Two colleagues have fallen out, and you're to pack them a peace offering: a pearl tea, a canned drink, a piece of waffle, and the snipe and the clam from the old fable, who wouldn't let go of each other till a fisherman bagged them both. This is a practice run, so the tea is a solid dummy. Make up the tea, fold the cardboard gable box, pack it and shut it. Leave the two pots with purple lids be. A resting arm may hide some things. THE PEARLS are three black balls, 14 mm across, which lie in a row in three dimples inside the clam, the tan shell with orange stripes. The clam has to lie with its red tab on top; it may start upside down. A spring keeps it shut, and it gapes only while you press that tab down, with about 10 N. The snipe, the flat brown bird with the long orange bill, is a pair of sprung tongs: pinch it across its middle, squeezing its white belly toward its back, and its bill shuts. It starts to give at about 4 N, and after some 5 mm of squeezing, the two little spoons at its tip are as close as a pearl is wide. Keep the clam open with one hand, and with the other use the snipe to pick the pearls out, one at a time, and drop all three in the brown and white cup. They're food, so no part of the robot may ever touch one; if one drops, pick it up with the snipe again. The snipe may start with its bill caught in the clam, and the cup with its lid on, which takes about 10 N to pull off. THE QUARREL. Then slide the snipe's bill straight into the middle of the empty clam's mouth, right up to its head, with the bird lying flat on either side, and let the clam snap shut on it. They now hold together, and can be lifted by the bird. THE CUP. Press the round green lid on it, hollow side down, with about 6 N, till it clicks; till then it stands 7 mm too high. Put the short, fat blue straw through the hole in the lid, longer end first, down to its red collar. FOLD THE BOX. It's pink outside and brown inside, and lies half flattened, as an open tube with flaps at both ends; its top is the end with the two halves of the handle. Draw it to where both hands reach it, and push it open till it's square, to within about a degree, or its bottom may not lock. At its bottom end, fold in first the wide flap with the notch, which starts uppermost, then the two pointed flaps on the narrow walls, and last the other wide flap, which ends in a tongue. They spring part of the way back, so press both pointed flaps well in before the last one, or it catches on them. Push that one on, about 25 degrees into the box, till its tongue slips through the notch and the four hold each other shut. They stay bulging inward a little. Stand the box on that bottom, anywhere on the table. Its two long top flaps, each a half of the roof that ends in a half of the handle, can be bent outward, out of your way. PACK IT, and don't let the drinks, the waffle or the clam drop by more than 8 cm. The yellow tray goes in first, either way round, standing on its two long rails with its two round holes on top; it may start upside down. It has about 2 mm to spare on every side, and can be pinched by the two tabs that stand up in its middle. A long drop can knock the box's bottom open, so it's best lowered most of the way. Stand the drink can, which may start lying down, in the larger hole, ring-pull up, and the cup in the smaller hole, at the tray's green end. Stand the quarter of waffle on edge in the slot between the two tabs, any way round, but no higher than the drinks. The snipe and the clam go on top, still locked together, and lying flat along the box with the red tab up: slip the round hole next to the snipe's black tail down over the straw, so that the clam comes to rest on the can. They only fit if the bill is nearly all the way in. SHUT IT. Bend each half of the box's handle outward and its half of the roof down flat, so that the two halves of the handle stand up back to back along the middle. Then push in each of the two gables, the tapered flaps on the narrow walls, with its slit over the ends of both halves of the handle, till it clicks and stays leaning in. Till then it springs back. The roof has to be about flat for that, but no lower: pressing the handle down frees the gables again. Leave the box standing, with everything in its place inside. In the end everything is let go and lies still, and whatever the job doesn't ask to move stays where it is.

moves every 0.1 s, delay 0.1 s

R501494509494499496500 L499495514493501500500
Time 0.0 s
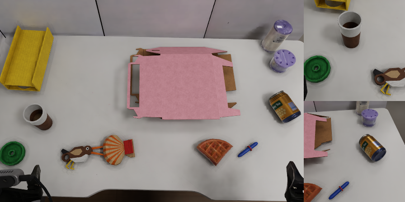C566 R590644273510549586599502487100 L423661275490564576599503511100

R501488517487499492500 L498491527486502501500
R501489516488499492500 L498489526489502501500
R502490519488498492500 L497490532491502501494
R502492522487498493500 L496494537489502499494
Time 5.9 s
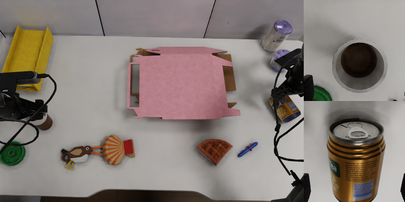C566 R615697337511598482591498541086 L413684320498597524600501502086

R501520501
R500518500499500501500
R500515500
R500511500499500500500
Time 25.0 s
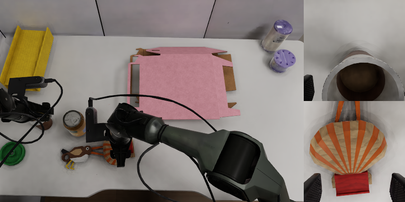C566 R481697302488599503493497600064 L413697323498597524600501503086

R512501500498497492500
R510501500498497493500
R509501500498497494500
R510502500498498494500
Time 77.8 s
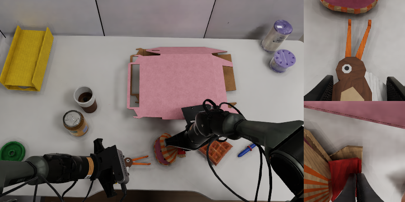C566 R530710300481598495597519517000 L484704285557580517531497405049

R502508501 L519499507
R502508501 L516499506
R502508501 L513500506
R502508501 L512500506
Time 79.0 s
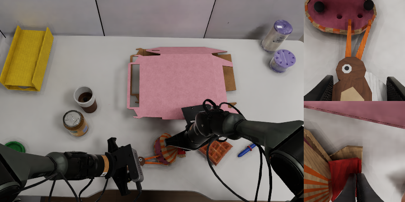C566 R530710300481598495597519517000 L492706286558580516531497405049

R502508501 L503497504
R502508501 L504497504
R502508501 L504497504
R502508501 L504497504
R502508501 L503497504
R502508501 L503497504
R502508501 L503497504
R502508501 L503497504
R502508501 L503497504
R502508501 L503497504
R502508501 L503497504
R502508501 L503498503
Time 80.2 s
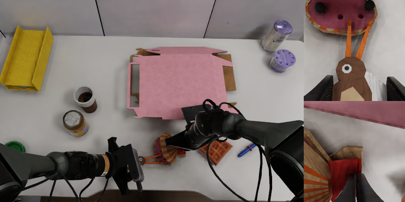C566 R530710300481598495597519517000 L492706286558580517531498405049

R502508501 L502498502
R502508501 L502498501
R502508501 L502498501
R502508501 L502498501
R502508501 L502498502
R502508501 L502498502
R502508501 L502498501
R502508501 L501498501
R502508501 L501498501
R502508501 L501499501
R502508501 L501498501
R502508501 L501498501
R502508501 L501499501
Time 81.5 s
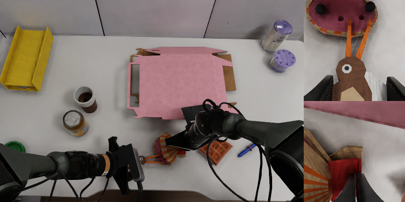C566 R530710300481598495597519517000 L493706287558580517530498405049

R502508501 L501499501
R502508501 L501498501
R502508501 L502498501
R502508501 L502498501
R502508501 L501498501
R502508501 L501499501
R502508501 L501499501
R502508501 L501499501
R502508501 L501498501
R502508501 L501498501
R502508501 L501499501
R502508501 L501499501
R502508501 L501498501
R502508501 L501498501
R502508501 L501499501
R502508501 L501499501
R502508501 L501499501
R502508501 L501499501
R502508501 L501498501
R502508501 L501499501
R502508501 L501499501
R502508501 L501499501
R502508501
R502508501
R502508501
R502508501
R502508501
R502508501
R502508501
R502508501
R502508501
R502508501
R502508501
R502508501 L502500497501502496500
R502508501 L504501494502504494500
R502508501 L505503492502504492500
R502508501 L501504492500503494500
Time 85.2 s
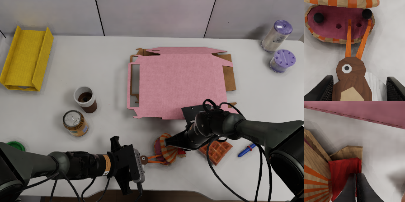C566 R530710300481598495597519517000 L495705287562577517527500404048

R502508501 L501505495500501497500
R502508501 L503505497
R502508501 L503505498
R502508501 L503504498
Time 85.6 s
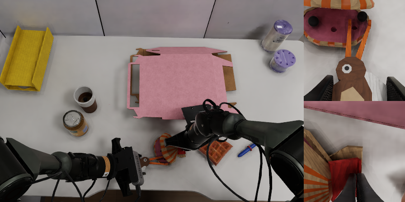C566 R530710300481598495597519517000 L495706286565574517526500403048

R502508501 L503502498
R502508501 L502500498
R502508501 L502500498
R502508501 L502500498
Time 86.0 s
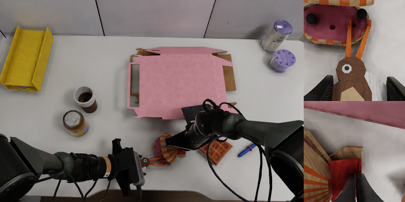C566 R530710300481598495597519517000 L496707286564575517526499404048

R502508501 L502500498
R502508501 L502500498
R502508501 L502500498
R502508501
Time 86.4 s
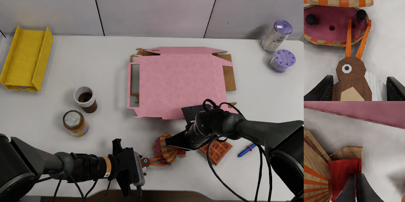C566 R530710300481598495597519517000 L496707286564575517526499404048

R502508501
R502508501
R502508501
R502508501
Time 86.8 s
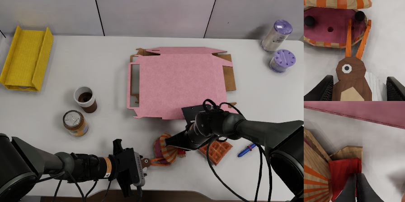C566 R530710300481598495597519517000 L496707285565574517526499403048

R502508501
R502508501
R502508501 L502501500
R502508501 L504501501
R502508501 L506501502
R502508501 L508501504
R502508501 L508501504
R502508501 L507501503
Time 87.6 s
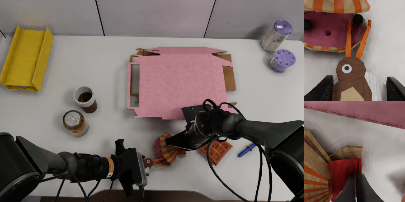C566 R530710300481598495597519517000 L498708285565574516525499403048

R502508501 L504501502
R502508501 L501502502
R502508501 L499502502
R502508501 L499502502
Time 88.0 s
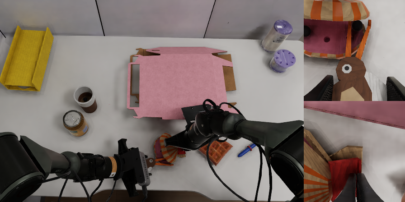C566 R530710300481598495597519517000 L500708286566574516525499403048

R502508501 L499501502
R502508501 L499501502
R502508501 L499501502
R502508501 L499501502
R502508501 L499501502
R502508501 L499501502
R502508501
R502508501
R502508501
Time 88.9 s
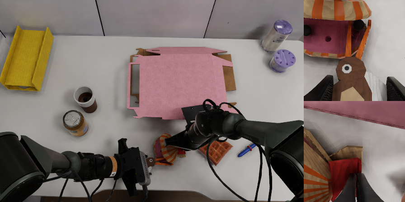C566 R530710300481598495597519517000 L500708286565574517526499403048

R502508501
R502508501
R502508501 L499500500499500500492
R502508501 L499500500499500500492
R502508501 L500500500499500500494
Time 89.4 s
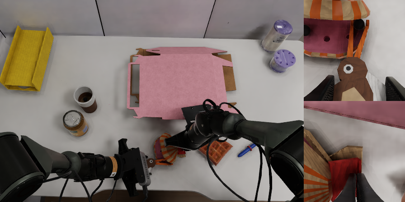C566 R530710300481598495597519517000 L500708286565574516525499403046

R502508501 L499500500500500500495
R502508501 L490498498500500500495
R502508501 L481496496500500500495
R502508501 L468492495500499500505
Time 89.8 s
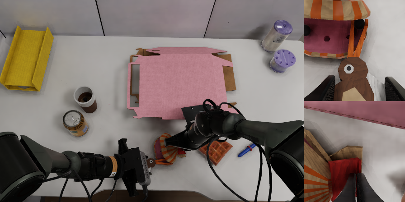C566 R530710300481598495597519517000 L499708286565574516526499403045

R502508501 L460488493500498500500
R502508501 L460485492
R502508501 L467483506502493497500
R502508501 L474483520503488496500
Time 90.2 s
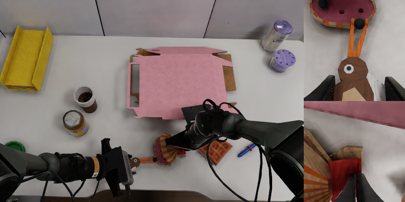C566 R530710300481598495597519517000 L487705286563575519529499404045

R502508501 L482485523503487496500
R502508501 L482484526503485496500
R502508501 L480483527503483497500
R502508501 L481486524502485497500
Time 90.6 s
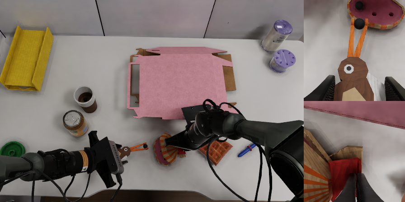C566 R530710300481598495597519517000 L481700294562572530542502409045

R502508501 L477486524502484498500
R502508501 L474485526503483497500
R502508501 L477485523503485498500
R502508501 L474485522503484497500
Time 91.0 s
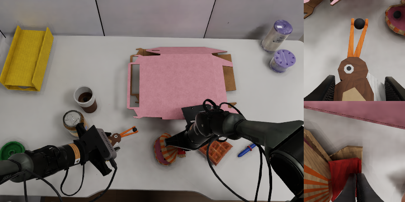C566 R530710300481598495597519517000 L474696303557570543558503419045

R502508501 L471483523504482497500
R502508501 L474485520504484497500
R502508501 L472485519503484497500
R502508501 L468485520503482497500
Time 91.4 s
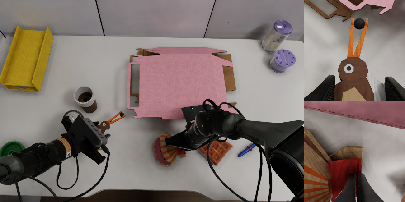C566 R530710300481598495597519517000 L466692310550567555571504430045

R502508501 L472487516502485498500
R502508501 L471488515502485498500
R502508501 L471488515502485498500
R502508501 L473488515503486498500
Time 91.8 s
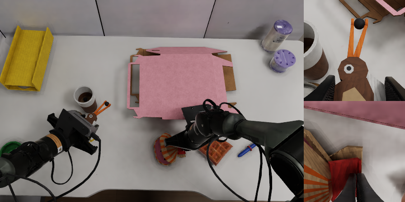C566 R530710300481598495597519517000 L458689315542565563581504442045

R502508501 L480490512503490498500
R502508501 L483493509501491498500
R502508501 L484496507500492499500
R502508501 L486497505500492499500
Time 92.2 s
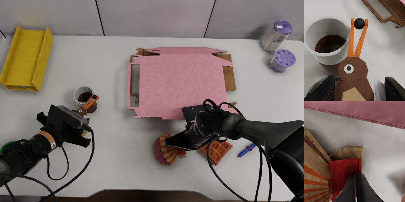C566 R530710300481598495597519517000 L450688319534565568589503454045

R502508501 L487498504500493499500
R502508501 L488498504500494499500
R502508501 L489498503500495499500
R502508501 L490499503500495499500
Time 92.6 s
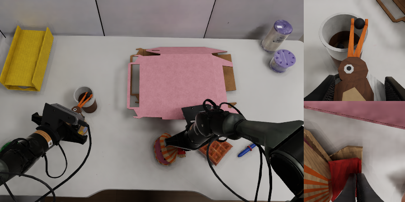C566 R530710300481598495597519517000 L446688320529566570592501460045

R502508501 L491499503500495499500
R502508501 L493499503500497500500
R502508501 L495499502
R502508501 L497499502
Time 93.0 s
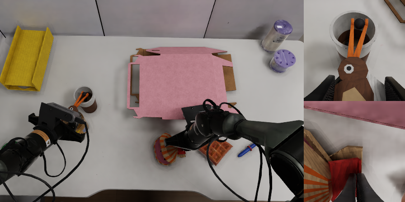C566 R530710300481598495597519517000 L444688320527566570593501464045

R502508501 L498499501
R502508501 L499499501
R502508501
R502508501
R502508501
R502508501
R502508501
R502508501
R502508501
R502508501
R502508501
R502508501
R502508501
R502508501 L499505501500499500500
R502508501 L498510501500497500500
R502508501 L499509501
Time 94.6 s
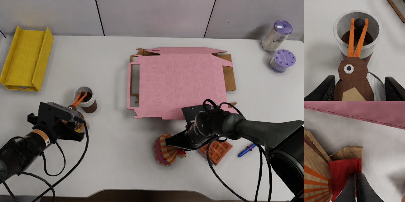C566 R530710300481598495597519517000 L443689321525566571594501466045

R502508501 L500505500
R502508501 L502504497
R502508501 L503503496
R502508501 L503503496500501499514
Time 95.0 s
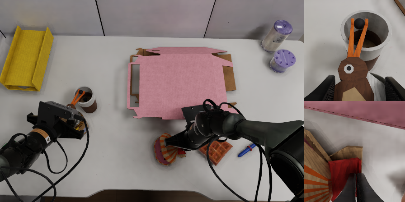C566 R530710300481598495597519517000 L442690322523565572595501468045

R502508501 L503504495
R502508501 L503504495500501500496
R502508501 L502504495499501500489
R502508501 L502504495499501500494
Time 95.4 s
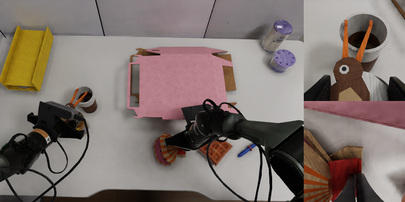C566 R530710300481598495597519517000 L442690323524565573595501468053

R502508501 L502504495
R502508501 L502505495
R502508501 L502505495
R502508501 L503504494
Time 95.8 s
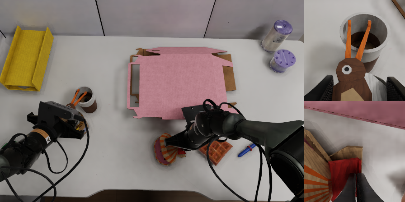C566 R530710300481598495597519517000 L442690323524565573595501468048

R502508501 L502504494
R502508501 L502504494
R502508501 L502505494
R502508501 L507493492498504501500
R502508501 L512481491499507502500
R502508501 L522485487499514503500
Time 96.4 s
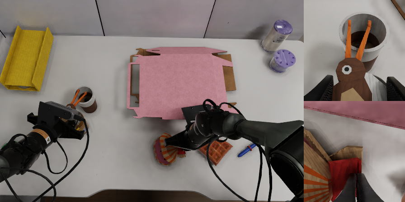C566 R530710300481598495597519517000 L443689322525565572594501467048

R502508501 L530493486501520504500
R502508501 L534501482501523505500
R502508501 L536503480502524504500
R502508501 L537505479501525503500
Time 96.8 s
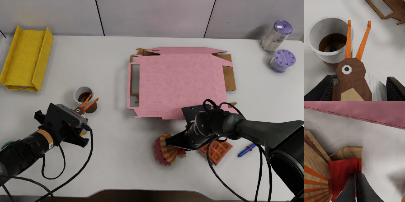C566 R530710300481598495597519517000 L449687318533567566587505451048

R502508501 L537508478500526503500
R502508501 L537514477498526503500
R502508501 L536516478497525503500
R502508501 L535517481497525503500
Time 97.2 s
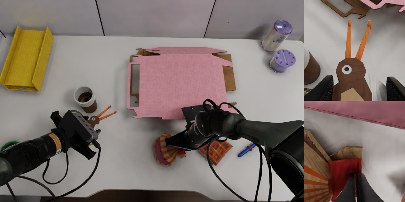C566 R530710300481598495597519517000 L460689312547568556571508430048

R502508501 L535517483497526503500
R502508501 L534520482496526502500
R502508501 L532521481495526502500
R502508501 L532523480495525501500
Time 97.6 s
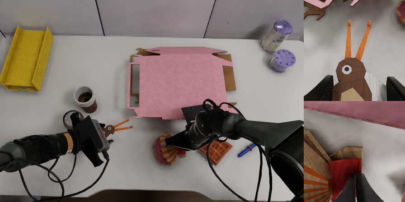C566 R530710300481598495597519516000 L471696307558573536548506412048

R502508501 L531522480495522501500
R502508501 L525517483496517501500
R502508501 L523513490498511500500
R502508501 L521509495499507499500
